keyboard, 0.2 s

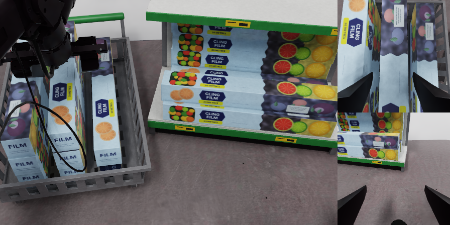R 307 506 314, -4 26 96, 100 1 4, 92. L -194 443 557, -11 86 50, 98 2 18, 63. Camera 617, 0 70 71, 100 0 0

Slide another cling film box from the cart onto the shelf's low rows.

L> f2 w1
